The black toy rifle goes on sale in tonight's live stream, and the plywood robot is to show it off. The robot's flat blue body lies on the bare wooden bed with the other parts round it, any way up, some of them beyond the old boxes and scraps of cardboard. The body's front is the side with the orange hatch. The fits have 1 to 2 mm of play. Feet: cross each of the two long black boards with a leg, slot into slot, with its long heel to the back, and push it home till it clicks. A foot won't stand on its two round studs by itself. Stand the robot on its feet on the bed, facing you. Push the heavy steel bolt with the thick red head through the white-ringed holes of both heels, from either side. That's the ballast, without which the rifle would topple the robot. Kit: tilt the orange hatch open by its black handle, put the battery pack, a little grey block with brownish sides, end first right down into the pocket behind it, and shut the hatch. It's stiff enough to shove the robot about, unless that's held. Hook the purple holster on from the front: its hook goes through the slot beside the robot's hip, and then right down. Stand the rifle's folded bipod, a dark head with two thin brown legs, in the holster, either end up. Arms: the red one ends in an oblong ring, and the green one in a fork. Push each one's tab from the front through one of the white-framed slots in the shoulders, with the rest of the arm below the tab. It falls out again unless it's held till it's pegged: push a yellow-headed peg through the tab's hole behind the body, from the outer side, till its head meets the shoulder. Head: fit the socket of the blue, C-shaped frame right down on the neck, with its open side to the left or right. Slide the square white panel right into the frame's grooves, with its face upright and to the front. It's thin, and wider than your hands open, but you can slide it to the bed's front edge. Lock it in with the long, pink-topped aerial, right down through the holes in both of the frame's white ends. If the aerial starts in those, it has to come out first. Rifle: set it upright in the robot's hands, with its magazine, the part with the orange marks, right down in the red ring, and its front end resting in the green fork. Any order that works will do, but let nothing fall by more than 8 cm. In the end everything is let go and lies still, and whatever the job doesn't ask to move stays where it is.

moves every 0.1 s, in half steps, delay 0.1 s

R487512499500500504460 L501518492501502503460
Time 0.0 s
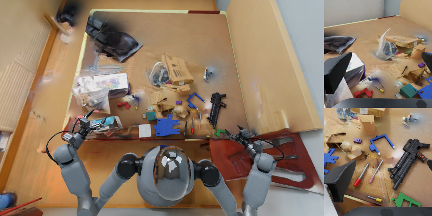C571 R630750299476559577596501529099e612721159 L403714315542526587590500456099e403732173

R475524498499502508460 L503534484503502503460
R447548496496504518460e484474482 L508570468502504505460e546480455
R427566496496504524462e484464477 L514596458502508510465e557484451
R411588489491504529474 L514618449502510510477
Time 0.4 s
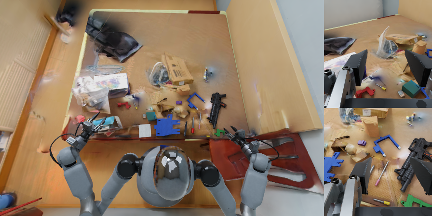C571 R623756299473557578596509527051e609720157 L403723311543526586589505454051e409731168

R402590489492506533486 L515620447504510511488
R397590491493506534500e487488490 L511624446504508511500
R398588494496506533500e500484496 L513622447507510510500
R398596488492504533500 L512624448504512511500
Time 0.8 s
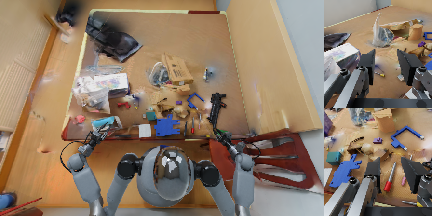C571 R605774298465553577593531521031e606719155 L407748300547527584584516448034e422734162

R398592488493506536500 L509626451502512510500
R403590492493508534500 L505628459501516512500
R403592492493508534500e493542510 L503634464499518513500e472494509
R403590492493506534500e492550514 L499634473494524513500e438488521
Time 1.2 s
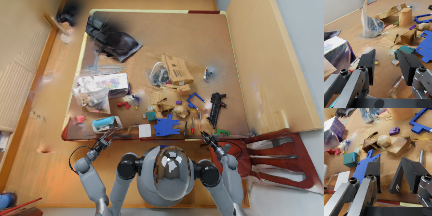C571 R585792297456547577584553515031e604724155 L409774291554530579575526439034e426739163

R404594490493506534500 L499640473489530515500
R405594493493508534500 L492640488486536518500
R403594492492508533500 L490640498483540519500
R403592492493506534500 L481636509478544519500e383504601
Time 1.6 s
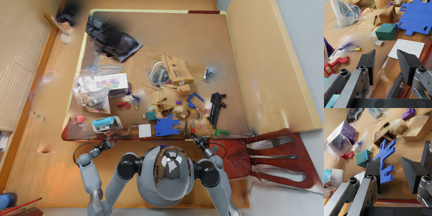C571 R566810295450539577569572509031e600736158 L409803287567543561554529421034e411741172

R405592493494506532500 L474636510474544519500e376492620
R409594492492508532500 L457628514470544519500
R408592490492506532500 L447622516465542519500
R423580492494506528500 L441596520468534518500e421484658
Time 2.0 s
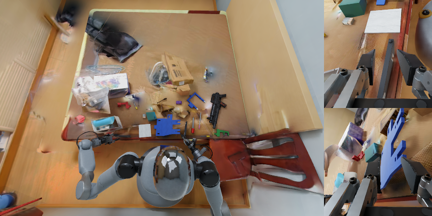C571 R546827294445530578551586503031e590749163 L404829289574562526520517403034e389741197

R437570494495506522500 L444572519471528516500e445484644
R456550496495504515500 L453552507476520514500
R469534497497502512500 L468536508485512509500
R487516499e506510511 L483518503494504504500
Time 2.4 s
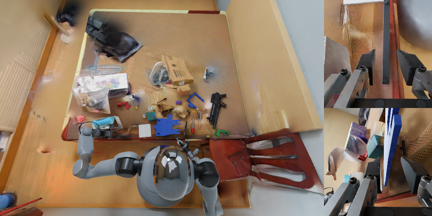C571 R535839293444524579538592499031e583758168 L395842292570572500500500400034e380741223

R496508498e513502506 L495506502e492488514
R499504497 Le490484507
L498502495
hold
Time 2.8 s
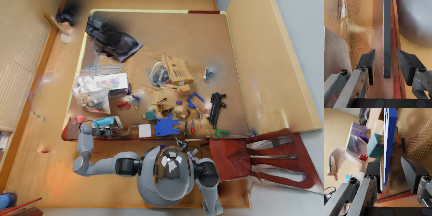C571 R533840293444523580536593499031e583759169 L394844293569573498499499400034e379741226

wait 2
R492504512 L512510497
R483508523 L527520494
R473510536498500499500 L540532489501502498500
R470512539e501524527 L544536489e499498502
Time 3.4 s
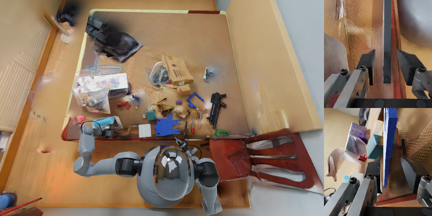C571 R532842296444524580537593498031e582761171 L397847293569572499499499400034e380742226

R470508537e507522529 L540534494e497496507
R475508532 L532528497
R480508526 L528524501
R480508524 L526522501
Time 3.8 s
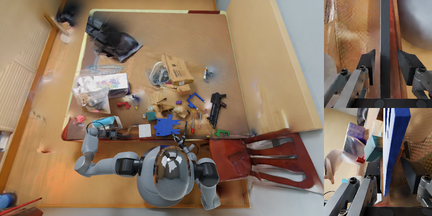C571 R527844303444524579537593498031e582766176 L404854291569572498498499400034e380743226

R488506512e510508513 L513512501
R494502504e515500507 L504502502
hold
hold
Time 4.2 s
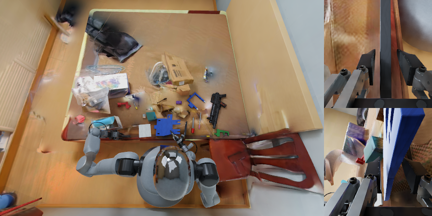C571 R525845306444524579537593498031e583767179 L407856291570572498498499400034e381745226

hold
hold
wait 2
R500500500500500500469 L500500500502502501466
R500500500500500500469 L500500500502502501466
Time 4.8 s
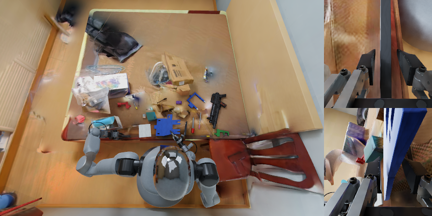C571 R524845306444524579537593498026e583767179 L407856291569572498498499400028e381745226

R500500500500500500480 L500500500500500500478
R501502498498500499493 L500500500500500500489
R501502498498500499493 L500500500500500500489
R501502498500500500493 L500500500500500500489
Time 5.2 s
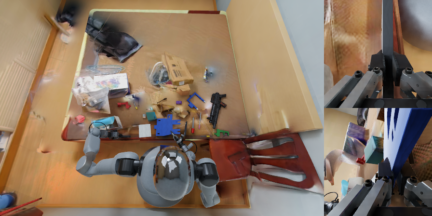C571 R524844306444524579537593498008e583767179 L407856291569572498498500400012e381745226

hold
hold
hold
hold
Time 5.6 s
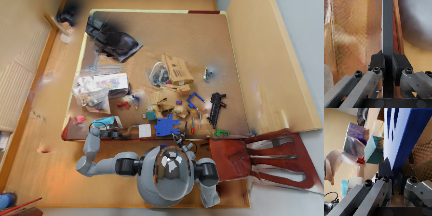C571 R524844306444524579537593498008e583767179 L407856291569572498498500400012e381744226

L500482500
L500464500
R501482498 L510434513503496497490
R501464498 L525416522505490494490
R496432518504500495493e527482488 L548406543512482488490
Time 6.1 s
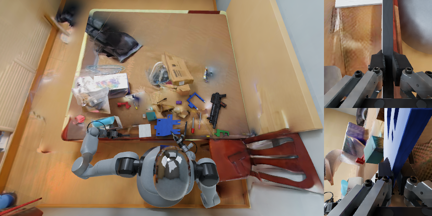C571 R525844305444525579538593497008e584767178 L407846293570572501501501400012e378737223

R489404543510498493493e528486495 L568404559516476483490
R478388580517494486493 L575404562516474483490
R474392602521492478493 L574402564518472484490e513496436
R476388618523492477493 L576400565519472482490e526518426
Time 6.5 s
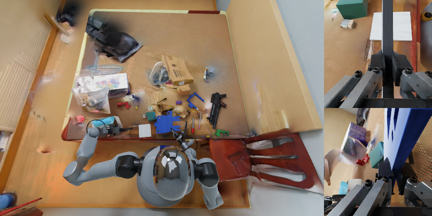C571 R523831314445528579547588501008e587766179 L419827306574563523521511403012e375727216

R473388619525492478493 L576398565519472482490
R468392615527492475493 L575396568519472482490
R465394613527490468493 L577394567519472482490
R457392610531488466493 L576396565519472482490
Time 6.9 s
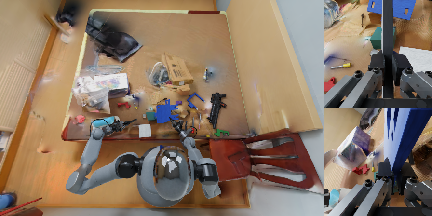C571 R519814337447528580564575516008e588773193 L432807321573550547544519412012e381731203

R455392611534488463493 L577394567519472482490
R450398607536486459493 L577396567519472482490
R447400605537484455493 L577392567522472481490
R446408601537484451493 L579394564520474480490
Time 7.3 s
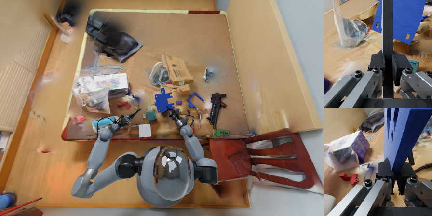C571 R512797359448527581581546536008e589780215 L445787336564534569565523428012e387738197

R447414595537486451493 L579394564519474482490
R447418590536486453493 L577396563519474482490
R447422586535484452493 L577398558519474482490
R444426580535484450493e516460636 L566420553515480485490
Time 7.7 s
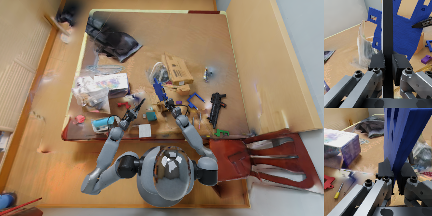C571 R502782378450526583586503551008e591779242 L459767350550517585582523447012e394751200

R443428578537484451493e513452633 L558436548512486488490
R445442565536484448493 L533476539507492494490e532552541
R446450557535486450493 L522500529e524536530
R441468533535484452493 L508512517
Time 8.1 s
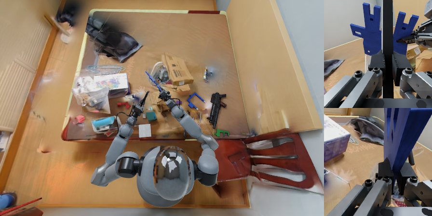C571 R493771393451523584573459554008e593770266 L468757359543508590587521456012e400763209

R442486513533484451493 L502506505
R449506491528486456493
R455512478525490463493
R465512476518492475493
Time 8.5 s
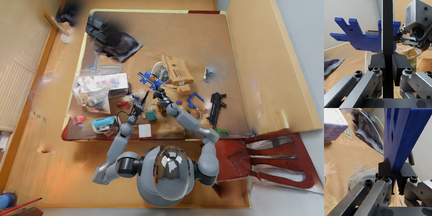C571 R483770396451522584549427547008e593762278 L468758360543508590587521456012e401764210

R472506483511494485493
R485492493507496494493
R492488499
R496486500
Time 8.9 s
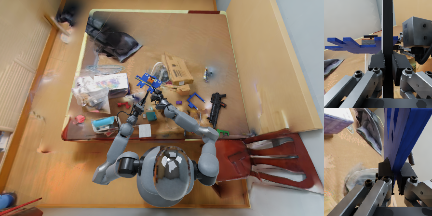C571 R480773393450522584539419544008e593761280 L468759360543508590587521456012e401764210

R496488498
R496488498
R496486498
R496486500
R496486500
R496486498
R495488498
R495486498
R495486498
R495486498
R494486499
R494486499
R496490498
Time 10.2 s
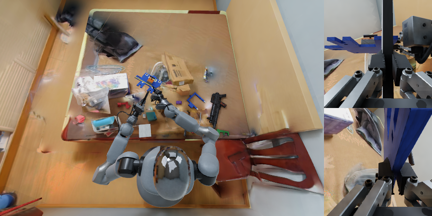C571 R480772393450521584539419544008e594761280 L468759360543508590587521456012e401764210

R496490498
R496490498
R496490498
R496490498
R497494501
R499496502
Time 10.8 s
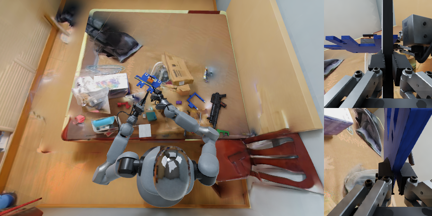C571 R479772393450521584539419544008e594761280 L468759360543508590587521456012e401764210

hold
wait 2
L501508498499500497490
L501516494
L498516495
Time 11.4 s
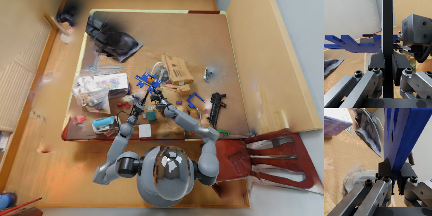C571 R479771393450521584540419544008e594761280 L468759360543507590588520456012e402764210

L499510497
hold
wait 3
L502504505498498499490
L503508512
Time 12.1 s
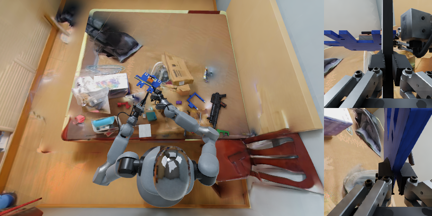C571 R479771393450521584540419543008e594761280 L468761360543508590588519456012e402764209

L501504512
L500506511
L502510514
L503512517
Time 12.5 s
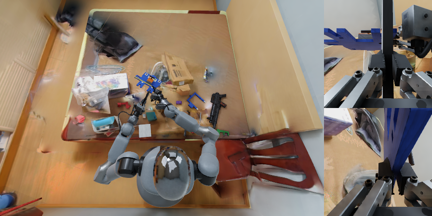C571 R479771393450521584540419543008e594761280 L469762362543508590588519456012e403766211

L503514517
L503514517
L503514517
L503514517
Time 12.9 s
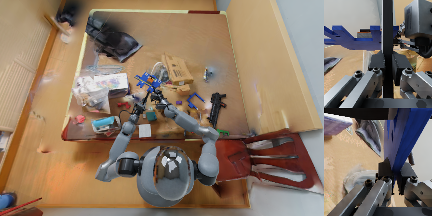C571 R479771393450521584540419543008e594761280 L470764365543508590588519456012e404768214

L503514517
L502512516
L502512516
L502512516
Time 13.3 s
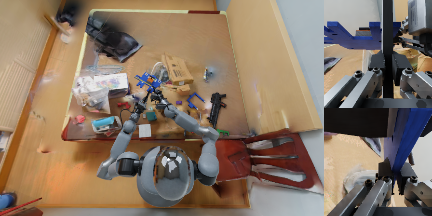C571 R479771393450521584540419543008e594761280 L471766368543508590588519457012e405770217

L504514515
L503514517
L503514517
L503514517
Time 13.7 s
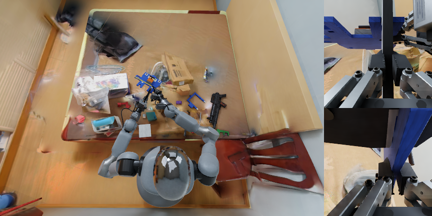C571 R480771393450521584540419543008e594761280 L472768371543508590588519457012e406771220

L503516517
L503516517
L502514514
R495498496 L500512509
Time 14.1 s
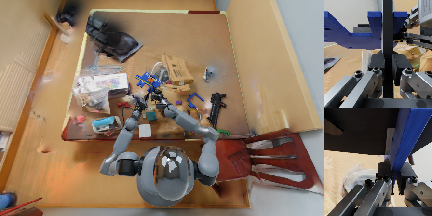C571 R480771394450521584540419543008e594761280 L473770374543507590588519456012e408773223

R492498494 L496510505e509506500
R490498493 L494510504
R488498492 L494508504
R488498492 L493510501
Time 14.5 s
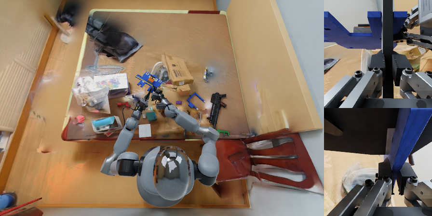C571 R481771394451521585540419543008e594761280 L474770375543507590588519456012e409774223

R488498492 L493510501
R488498492 L494508504
R488498492 L494508504
R494498495500498500493 L496506500500498500519
R498500499500500500493 L498502499498498499519
L498500499498498499515
R505502502
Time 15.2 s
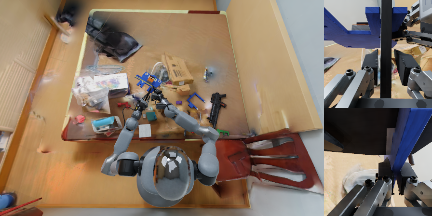C571 R480771393450520584540419543008e594760280 L474771375543508590588518457027e409774223

R513506521502502495493
R520506538504502491493
R540510573506502481493
R553512598509502475493
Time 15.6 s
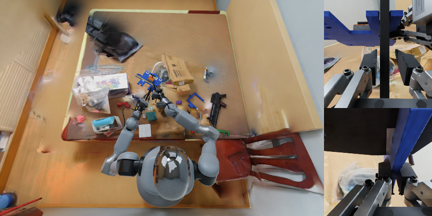C571 R482771398451521585536416541008e594759282 L474770374543507590588518457029e409774223

R588494596524508467493e514468524
R613478576534512463493e531476505
R619472522541512466493
R620460481548512467493
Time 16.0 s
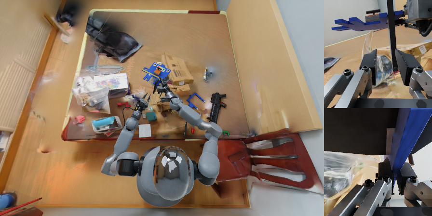C571 R499767414459513591517404521008e598753285 L474770374542507590588518457029e409774223

R595478429552500473493
R573494399554490476493e578516408
R566518387550480481493e571514405
R566526387547474484493
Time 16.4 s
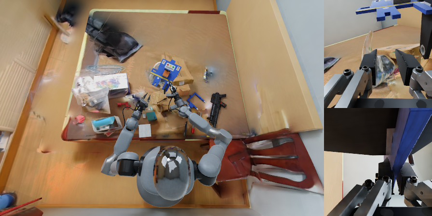C571 R516759399456483588498402480008e614752273 L474770375542507590588518457029e409774223

R572524392546470481493
R573530395540466479493
R569530395537464475493 L492500483
R565528393536462472493e539468471 L484498467
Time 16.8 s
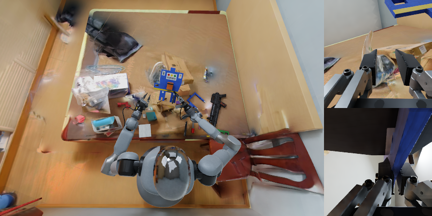C571 R527761374432463563497415447008e626748261 L473770374542507590588518457029e409773222

R541526398530460467493e533466480 L476494446500502500500
R524522406526464466493 L471490432498504499500
R506514408527462464493 L480488432488522488500
R495516408525462463493 L487480440479540478500
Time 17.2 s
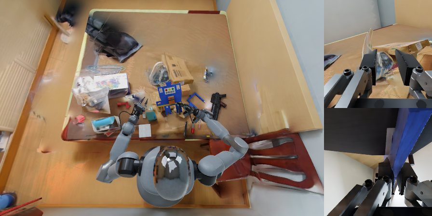C571 R532767350409472530498430428008e633740257 L469770363546509588587514453029e404767212

R493510422521468468493 L483478451477544477500
R493506433518472475493 L483488455476544476500e453458516
R494502454512480483493 L496498455472544474500e462470531
R496500470508488488493 L503500458472544474500
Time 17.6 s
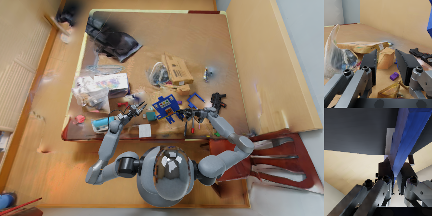C571 R530770334401491504502441419008e637732258 L469765350575511566566487426029e393757213

R501500487505496494493e504498491 L524504456475544473500
Re501504492 L537514455473544473500
R505498504 L552520451472546474500
R503498503 L557520455474544475500
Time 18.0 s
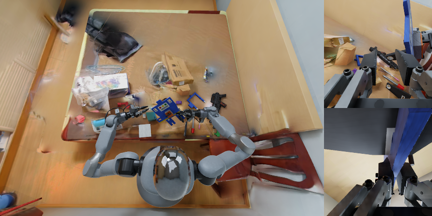C571 R530770331400495499503444417008e638731258 L476765339594503535533461414029e389755224

R503500503 L556518462477538477500
R505500504 L551516468480532480500
R505500504 L542508484487518490500
R504500506 L536504498495506496500
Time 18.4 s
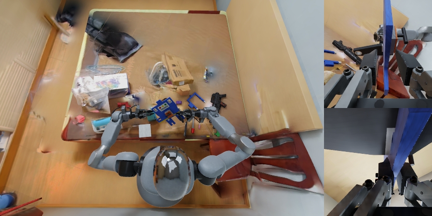C571 R530770330400495499503444417008e638731258 L487768331599491510504445417029e392760235

R504500506 L520500500
R505500504 L507500499
R503500503
R503500503
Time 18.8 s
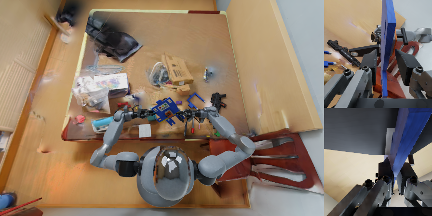C571 R530770330400495500503444417008e638731258 L491768331599490509501444417029e394762237

R503498503
R503498503
R503498503
R502500505
R502500505
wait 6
L517498501
L536496503
L548492501
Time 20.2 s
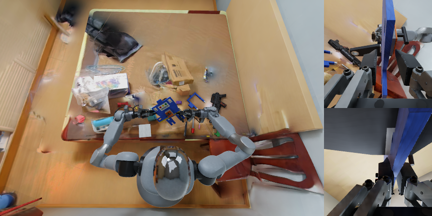C571 R530770331400495500503444417008e638731257 L493768331599491509502444417029e394762238

L549492502
L543492502
L538492499e505504513
L520496500e500498509
